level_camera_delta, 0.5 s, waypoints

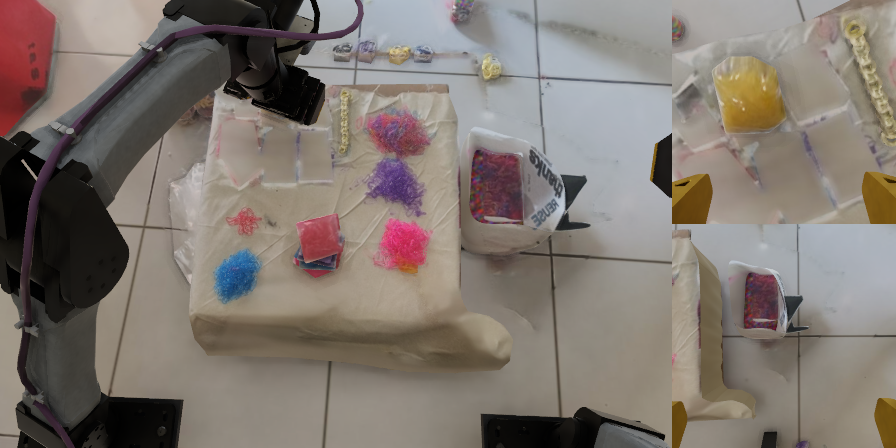R 357 424 194, 3 89 45, 100 0 -6, 93. L -82 623 391, 12 96 27, 92 -1 -40, 72. Camera 716, -1 95 31, 100 1 0

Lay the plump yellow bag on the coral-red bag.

R500500500 L483517535499478501501
